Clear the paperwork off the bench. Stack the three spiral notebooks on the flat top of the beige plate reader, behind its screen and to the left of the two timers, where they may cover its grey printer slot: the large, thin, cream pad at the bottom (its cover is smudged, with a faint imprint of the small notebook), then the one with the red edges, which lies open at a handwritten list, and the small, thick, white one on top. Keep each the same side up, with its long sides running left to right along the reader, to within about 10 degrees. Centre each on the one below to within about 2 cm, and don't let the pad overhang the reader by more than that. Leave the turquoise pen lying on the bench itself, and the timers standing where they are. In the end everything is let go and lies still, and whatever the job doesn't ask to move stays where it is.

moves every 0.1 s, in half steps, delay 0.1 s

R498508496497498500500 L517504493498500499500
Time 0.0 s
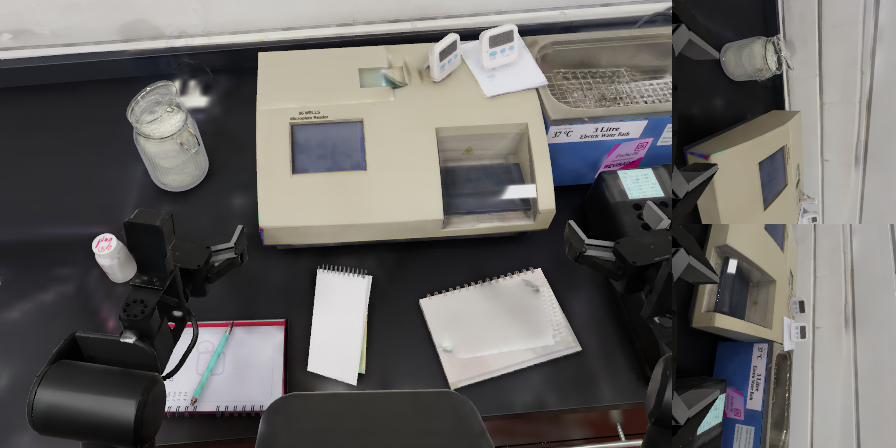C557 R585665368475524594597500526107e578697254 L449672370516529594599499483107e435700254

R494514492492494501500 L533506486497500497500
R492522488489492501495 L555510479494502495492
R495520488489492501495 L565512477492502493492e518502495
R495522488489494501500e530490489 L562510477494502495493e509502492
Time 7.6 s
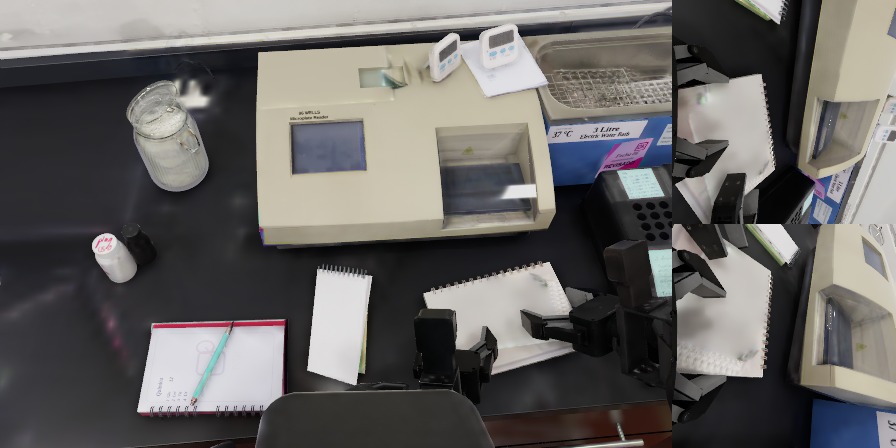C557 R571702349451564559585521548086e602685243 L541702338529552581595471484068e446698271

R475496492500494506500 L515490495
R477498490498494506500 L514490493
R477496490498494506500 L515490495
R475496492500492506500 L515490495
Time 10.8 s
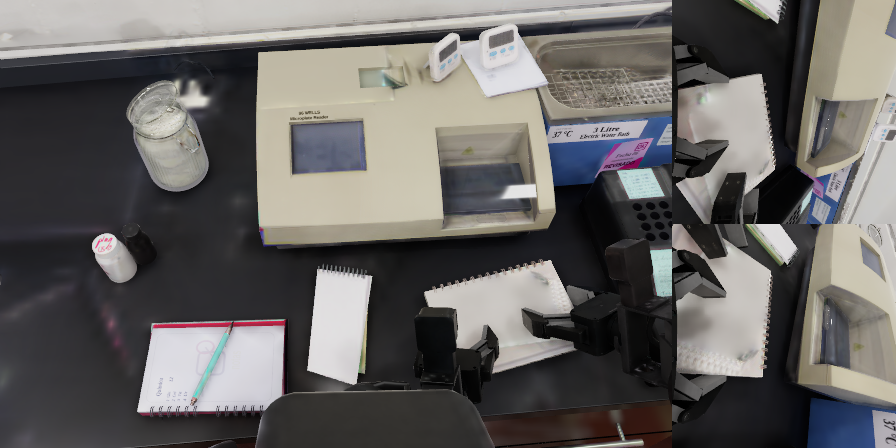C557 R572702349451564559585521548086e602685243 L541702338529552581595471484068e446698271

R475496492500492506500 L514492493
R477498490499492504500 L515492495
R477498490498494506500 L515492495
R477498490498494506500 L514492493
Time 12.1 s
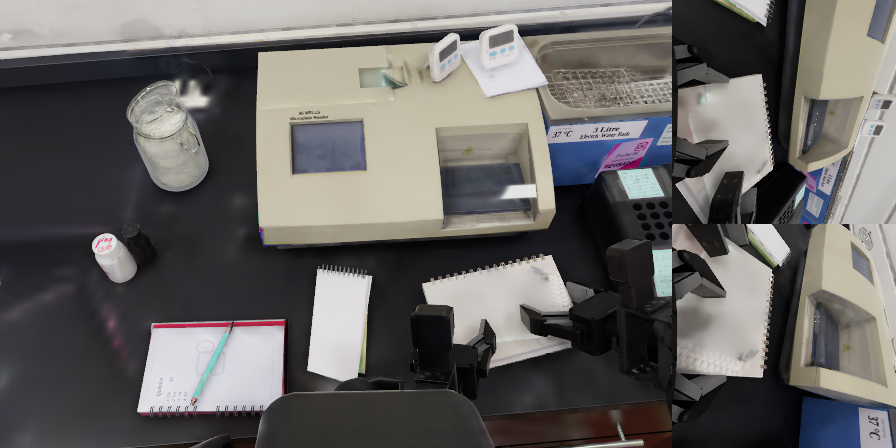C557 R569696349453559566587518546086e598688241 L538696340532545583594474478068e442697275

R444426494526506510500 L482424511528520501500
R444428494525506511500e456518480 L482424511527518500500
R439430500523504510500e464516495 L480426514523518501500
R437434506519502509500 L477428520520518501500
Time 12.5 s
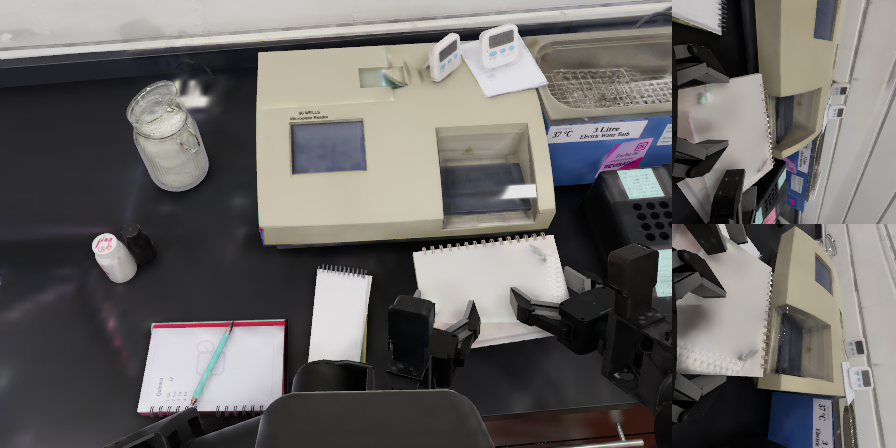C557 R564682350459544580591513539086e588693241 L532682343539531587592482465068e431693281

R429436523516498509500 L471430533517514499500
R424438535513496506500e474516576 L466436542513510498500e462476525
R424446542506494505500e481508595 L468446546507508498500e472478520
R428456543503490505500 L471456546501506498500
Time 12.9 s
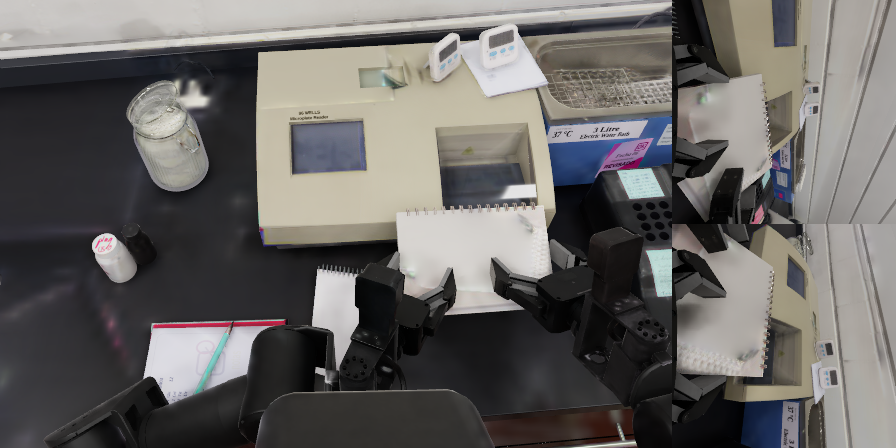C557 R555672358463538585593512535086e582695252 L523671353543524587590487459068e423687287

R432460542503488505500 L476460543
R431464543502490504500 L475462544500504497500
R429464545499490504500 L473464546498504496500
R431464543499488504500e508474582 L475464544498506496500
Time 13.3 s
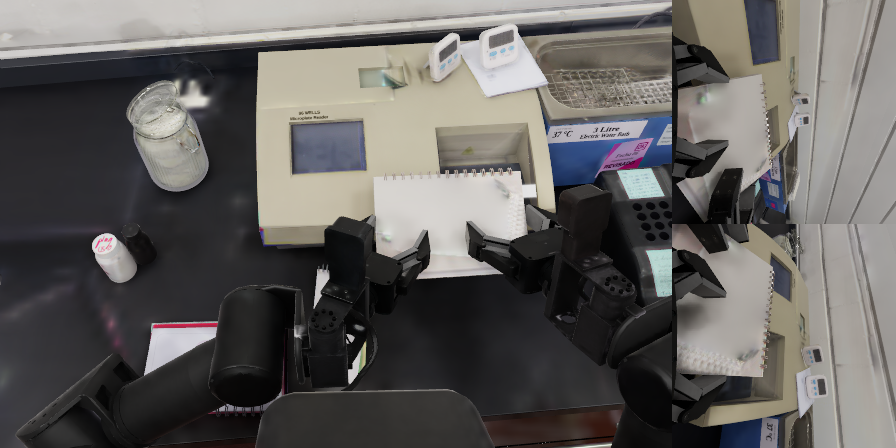C557 R547666368463537585593513535086e579694270 L515665363543525587590486460068e418683291

R432466544499488502500 L479466543498506496500
R431470546497490503500 L478468544497506497500
R431470543497490503500 L476470543497506497500
R429472542495490503500e485468566 L475470544497506497500e493482518
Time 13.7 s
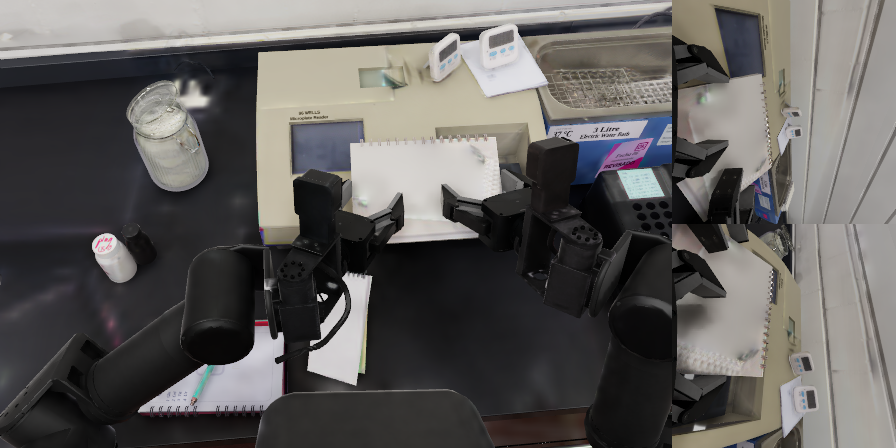C557 R539660379463539584593513535086e577688285 L507659374543526586590485459068e413677295

R429474545495490503500e482464566 L475474547494506498500e496482517
R432476544495490503500 L476474546493506496500
R432480544492492503500 L478476547491508495500
R430482547490492502500e477456560 L476480548490508496500
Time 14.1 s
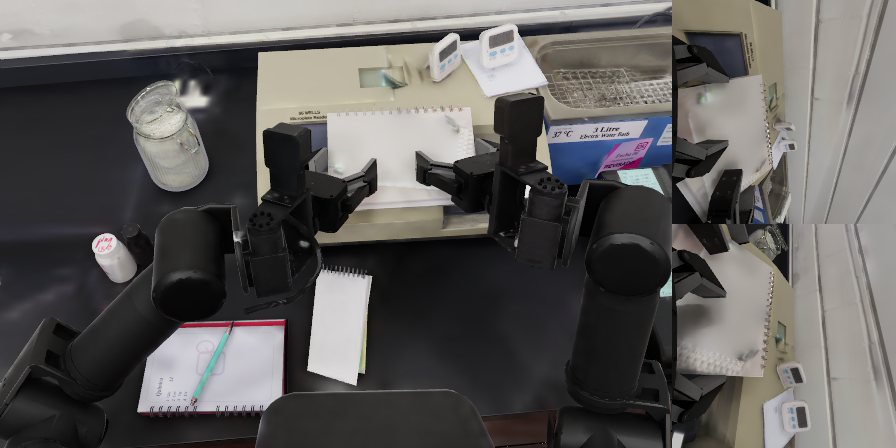C557 R531657390463543582593515534086e573681297 L499656385544531584590483459068e411672299

R428482546490492502500e491452556 L474480549490506496500
R432486544489492501500 L478482547488506495500
R432488544487492502500 L479486548487508497500
R430488547487494502500 L477484551487508497500
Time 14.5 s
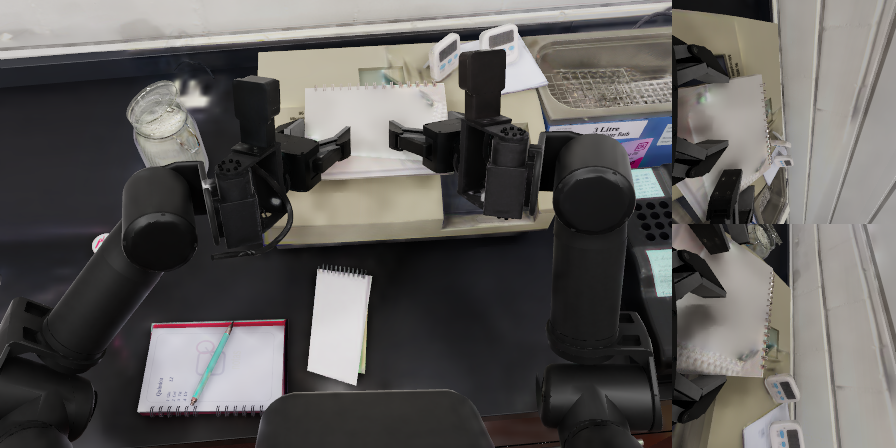C557 R523655401463550579593518532086e570672307 L490654397545538581589479460068e409665303

R430486547487494502500e488436548 L477484551488508495500
R431486546487494502500e496430547 L478484550487508494500e513466530
R435490547486494501500 L482486548486508495500e516464533
R437490548486494501500 L485484551487508494500
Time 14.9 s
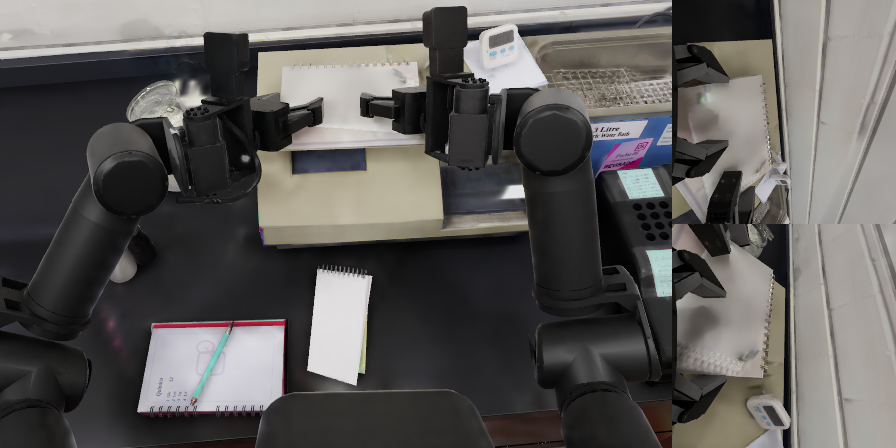C557 R514654413464557574593520530086e566659316 L481653409546545576589475461068e410657309

R435488550487496502500 L484484552488506495500
R441488544490496502500e482418532 L489486546490506496500
R448496548492494501500e489416528 L498494548491508495500
R458506554493494502500 L507502553494508495500
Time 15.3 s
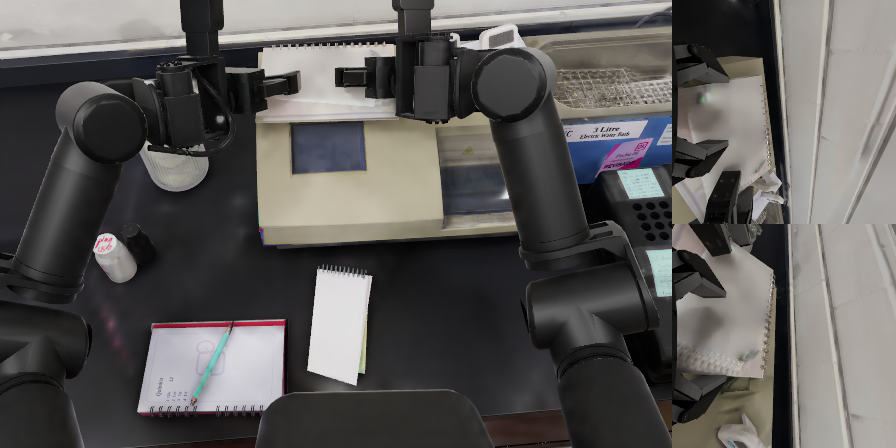C557 R506654424464563569593523528086e561645323 L473652421547550572588471463068e413649315

R467514550 L516512549495506496500
R470516543 L522516545498506496500
R478520526 L526520528501506496500
R478520510 L528520511500506497500
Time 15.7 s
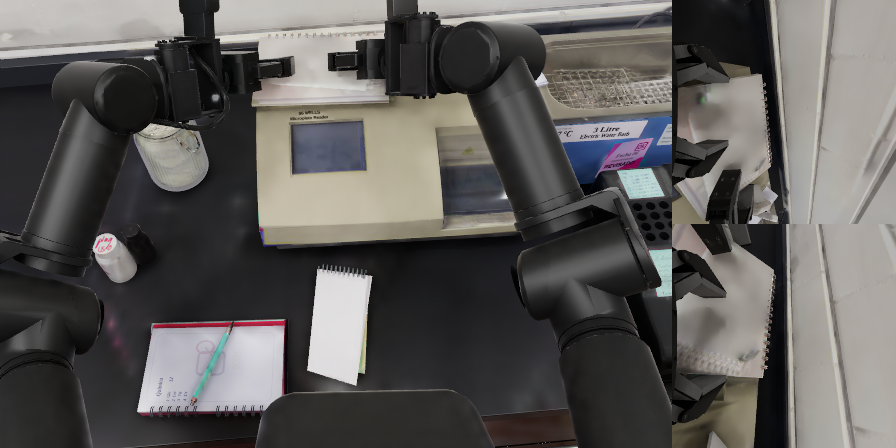C557 R504659434464564568593523527086e558634325 L471657431547551572588470463068e417644319

R476522500 L527522500500506497500
R477522496e503502500 L528522495501506496500
R484512494e511500499 L521512491500506494500
R495502493 L518502489500508494500
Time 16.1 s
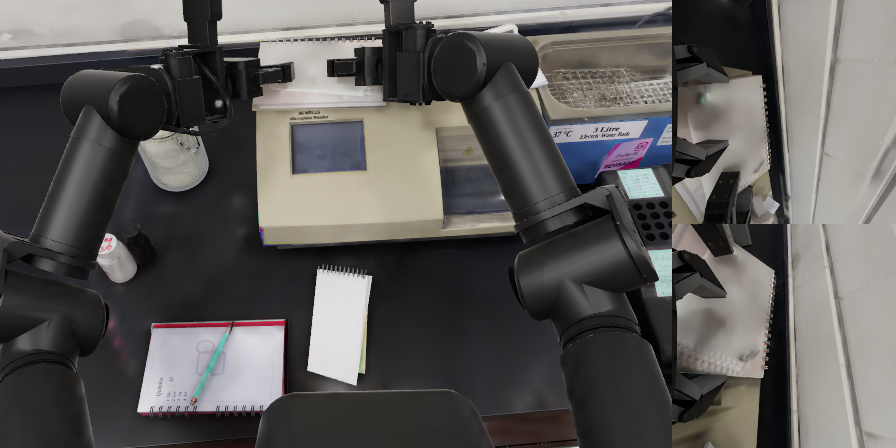C557 R504663435464564568593523528086e558633325 L471662433547551572588470463068e417644319

R500496494 L511496491500506497500
R504496495 L502494494
R510492498 L497490495
R514490499 L490488496
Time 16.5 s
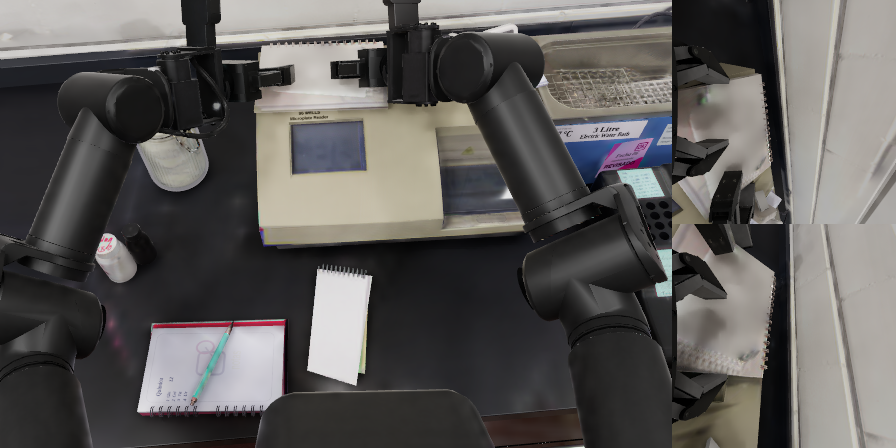C557 R505663434462564567592524530083e560633325 L471661431550551570587469461065e416644318

R514474499 L490472496
R515460498e517474502 L490462494
R511444488e526478501 L495446485
R517444480502502494500 L495444475
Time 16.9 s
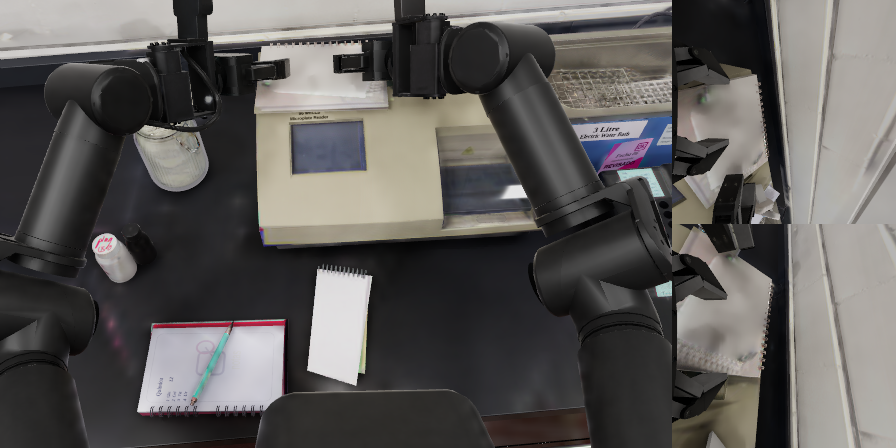C557 R506656432461564566592525530083e563631325 L469655429550551570587469461065e415643318

R507464485 L499462483e500502500
R506484500 L497486495e504506501
R506498502
R506498502
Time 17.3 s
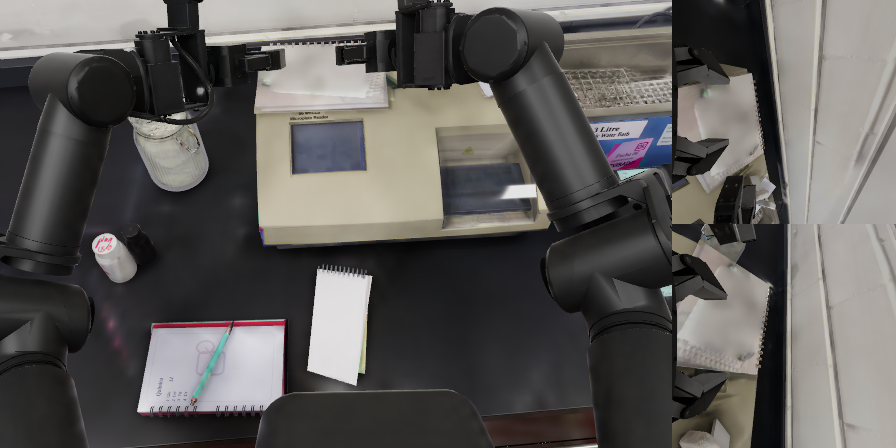C557 R506652430462564567592524530083e565630325 L469650427550551570587469461065e414642318

R506498502
R506500502
R506500502
R504500501
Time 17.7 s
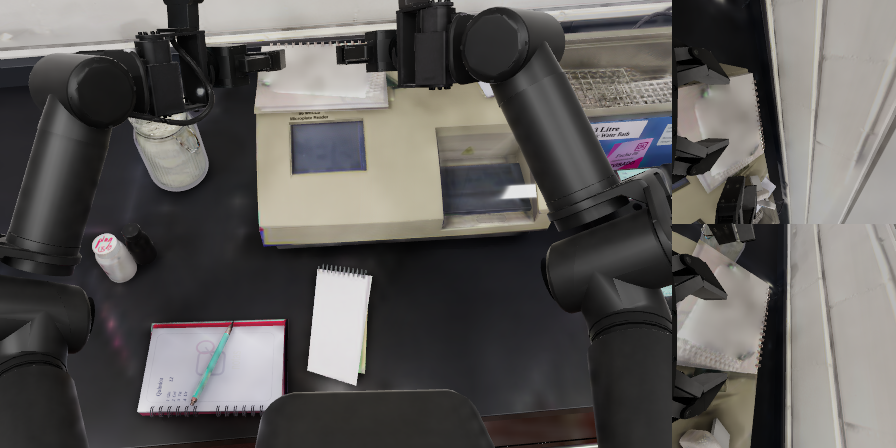C557 R507652430462564567592524530083e565630325 L469650427550551570587469461065e414642318

hold
hold
hold
hold
L503500481496500502514
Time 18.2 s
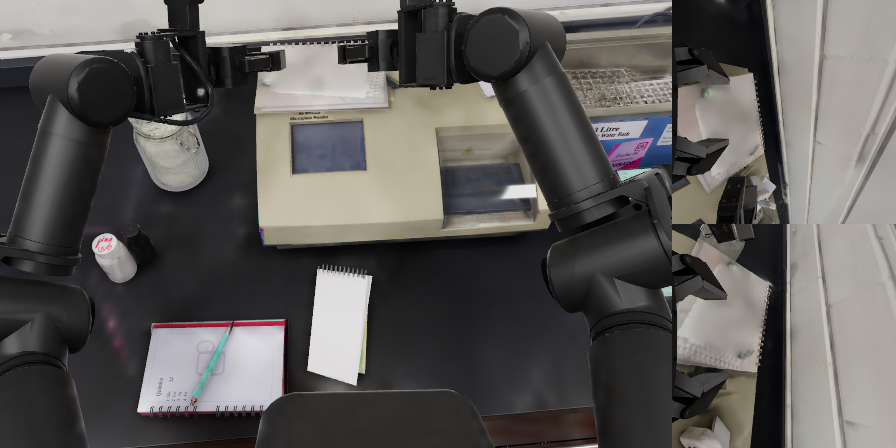C557 R507652430462564567592524530083e565630325 L469650427550551570587469461065e414643317

L506500463492500503500
L506500444490498505500
L504500435490496505495
L505502433490498505493
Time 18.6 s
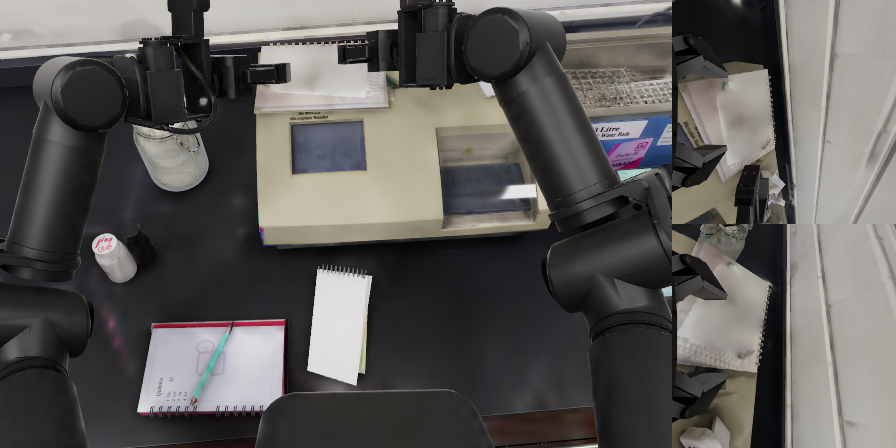C557 R507652430462564567593524530083e565630325 L471650416547557567588469464076e413646316

L505502433489498506500
L507502432488498505504
L508502430488498505505
L503504460493498505500
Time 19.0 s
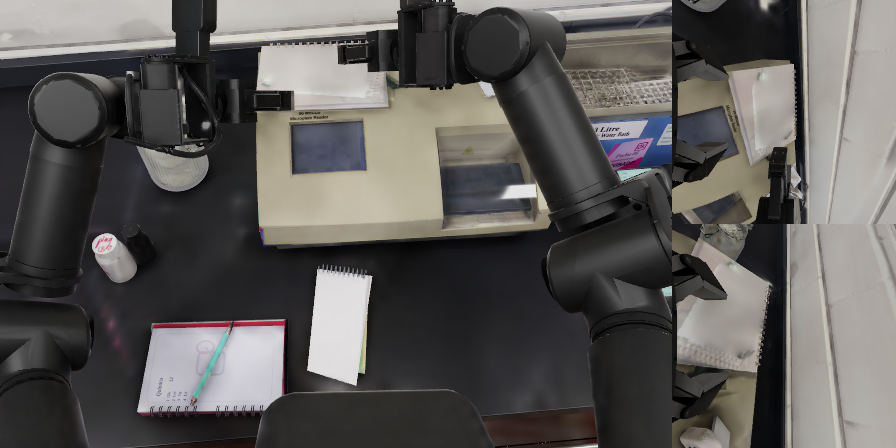C557 R507652430462564567593524530083e565630325 L472650401544565562590470469075e411649314

L504510461493498505506e479500487
L507514443488496508506e470498482
L508518436486498509500
L514524435486498509507
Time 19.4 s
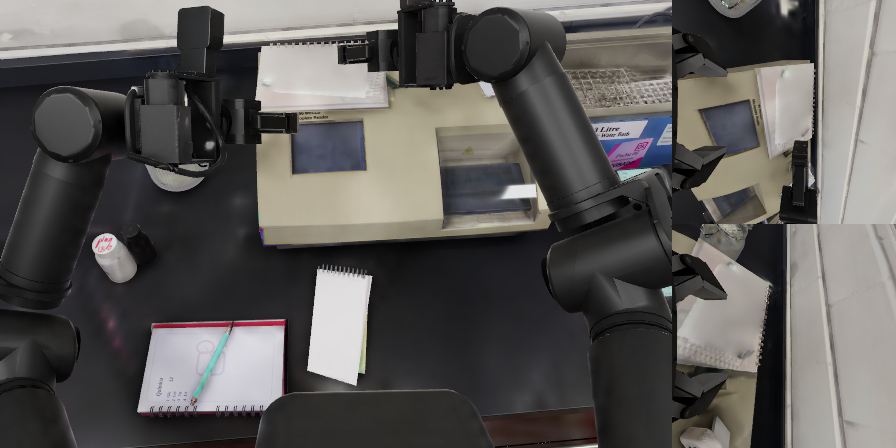C557 R507652430462564567593524530083e565630325 L474652391540571558592471472081e407650311

L512528434485496508506
L514528438485498508500e466484481
L515534444485498508507e465476483
L513538445485496511506
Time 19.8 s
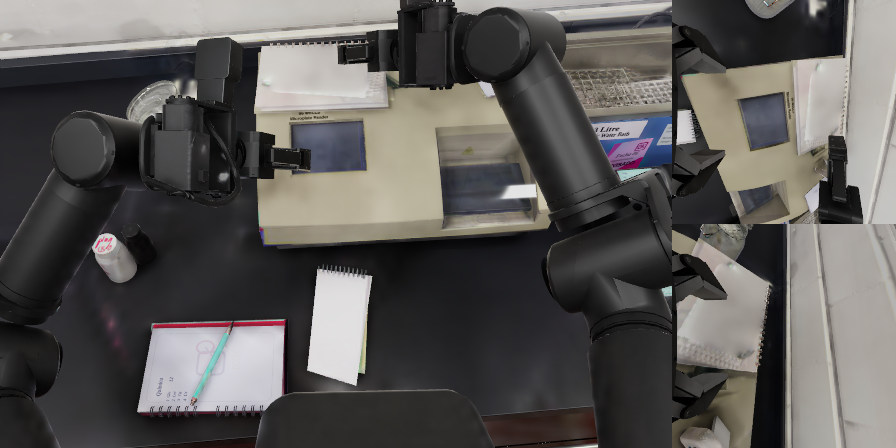C557 R507652430462564567593524530083e565630325 L477658378535579550594473478088e403650308

L516540445485498511505
L519544448485498508507
L518550449485496508506e484486494
L521554449484496510500e484478497
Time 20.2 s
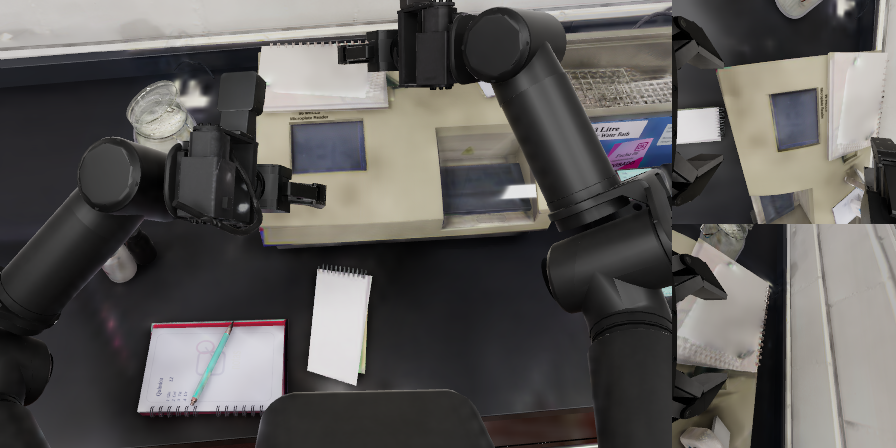C557 R507652430462564567593524530083e565630325 L481667367529586542596476483097e402650307

L518554452485498511508
L521554452484498510507
L522556453484498510505
L526558459486498507500e503494505
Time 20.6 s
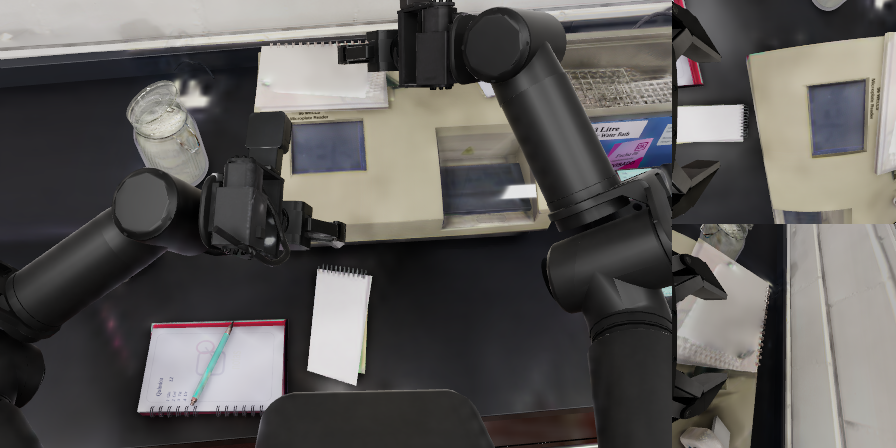C557 R507652430462564567593524530083e565630325 L485677358521592532598482488105e401649307

L524558463489498506500e505494507
L522558466488498508500
L523558470490498505500
L521552479493498505500
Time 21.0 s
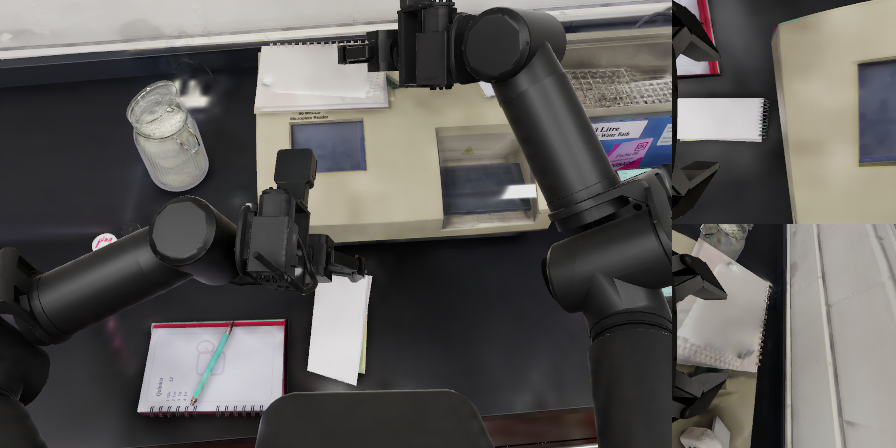C557 R507652430462564567593524530083e565630325 L490689351517595526598485491105e403650308

L519544482495500503500e505488510
L515536486496500502500e502474513
L505526494497500503500
L503516497
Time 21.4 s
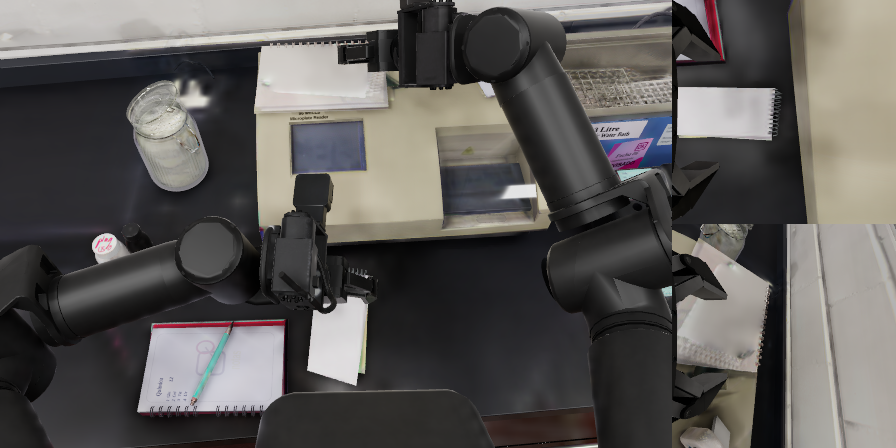C557 R507652430462564567593524530083e565630325 L493696347515596522599486491105e405649310

L506512500
L505514497499498502500e501470511
L507516495e501462514
L500512500
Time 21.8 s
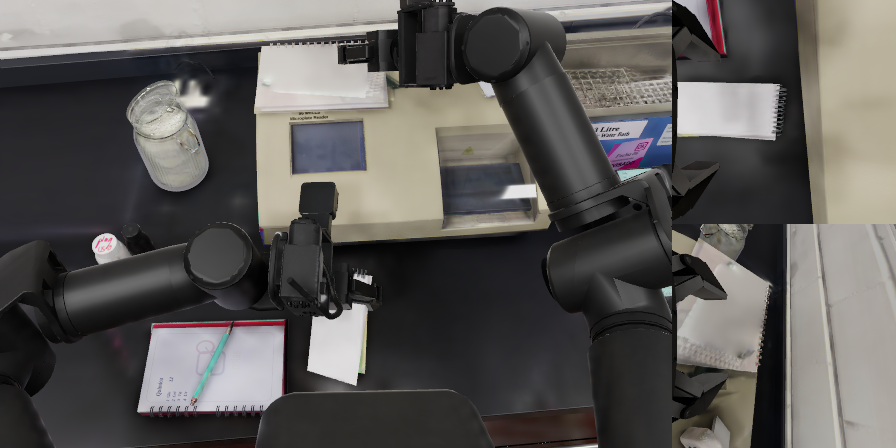C557 R507652430462564567593524530083e565630325 L495699347515597521599487492105e405648311

L501512498
L505512497497500500500
L505510497e504474511
L503506500e501472508
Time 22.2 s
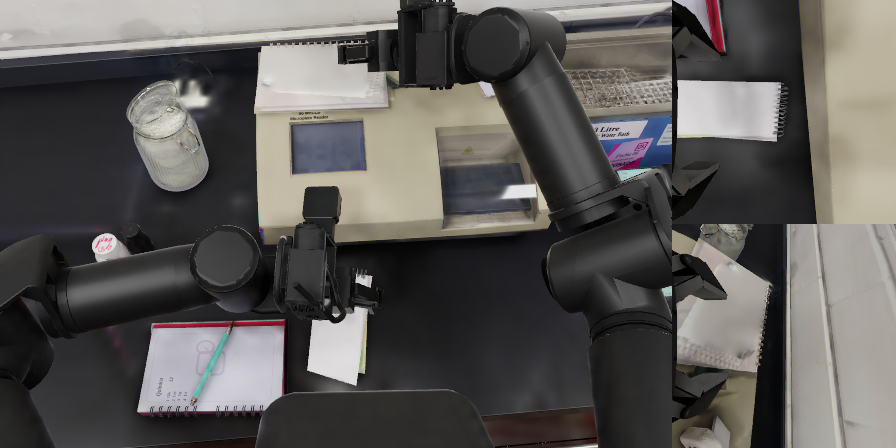C557 R507652430462564567593524530083e565630325 L496702346515597519599487492105e406645312

L496498505
hold
hold
hold
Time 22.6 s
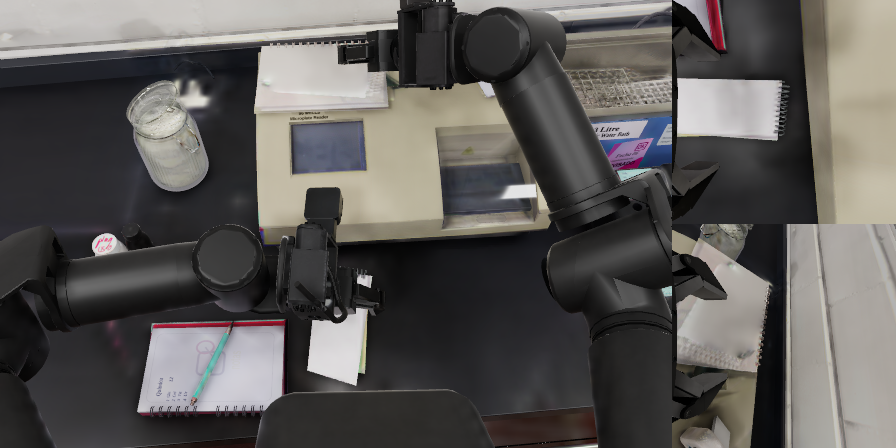C557 R507652430462564567593524530083e565630325 L496701346514597520599487492105e406643313

hold
hold
hold
hold
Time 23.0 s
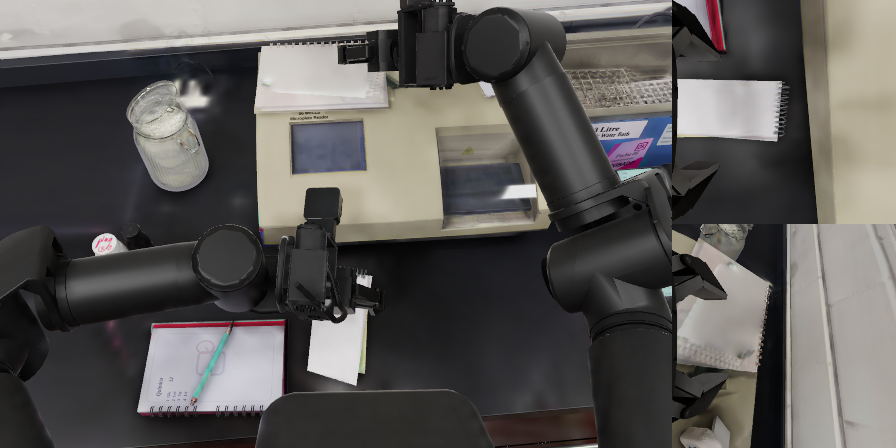C557 R507652430462564567593524530083e565630325 L495701346514597520599487492105e407643313

L500518500502500510500
L500536500501500520500
L504546495500500518500
L503546497499500513500e527488518
L500532497499500507500e517476514
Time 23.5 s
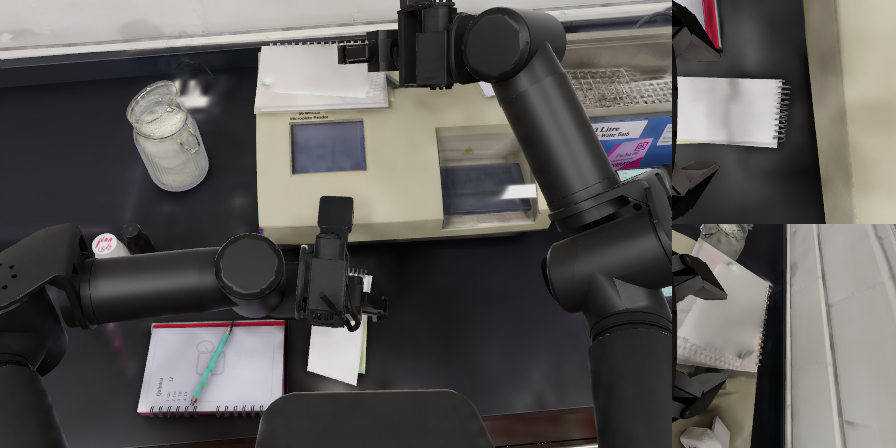C557 R507652430462564567593524530083e565630325 L496710346503598521600498492105e411643316

L496522502
L499524502
L501524498
L501514496499500502465e508486507
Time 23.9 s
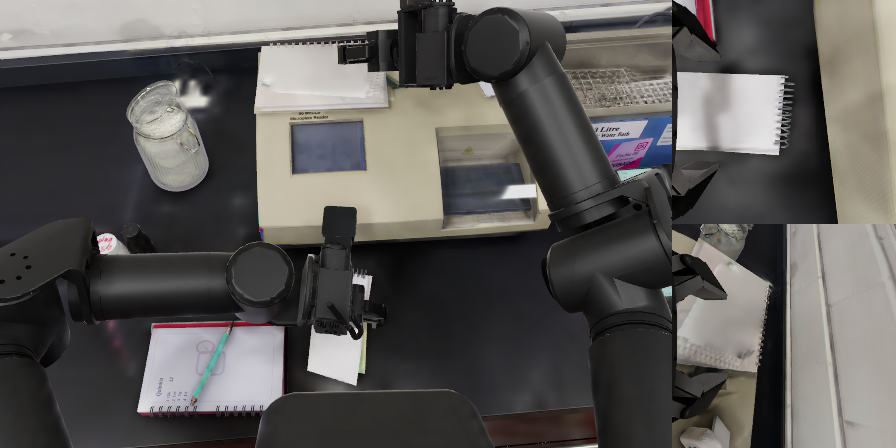C557 R507652430462564567593524530083e565630325 L495714346502598521600500492105e412641317

L501504498499500502465e505484507
L500498503500502500473
L500500500500502500485
L500500500500500500485
